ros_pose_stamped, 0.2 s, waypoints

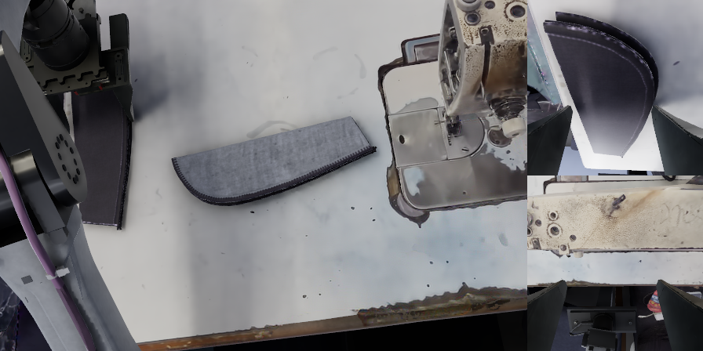R 280 -234 310, 49 0 -87, -1 -100 -1, 87. L 398 282 17, -3 2 -100, 6 -100 -2, 77. Camera 9 2 727, 36 11 -92, -9 -98 -15
right_pose: {position: {x: 0.2800, y: -0.2344, z: 0.3101}, orientation: {x: -0.967, y: 0.007, z: -0.254, w: 0.003}}
right_gripper: {position: 0.0870}
left_pose: {position: {x: 0.3981, y: 0.2823, z: 0.0175}, orientation: {x: -0.999, y: -0.028, z: 0.014, w: 0.009}}
left_gripper: {position: 0.0771}

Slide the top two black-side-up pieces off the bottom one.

right_pose: {position: {x: 0.2800, y: -0.2343, z: 0.3102}, orientation: {x: -0.967, y: 0.007, z: -0.254, w: 0.003}}
left_pose: {position: {x: 0.3999, y: 0.2797, z: 0.0163}, orientation: {x: -0.999, y: -0.030, z: 0.013, w: 0.012}}
left_gripper: {position: 0.0768}
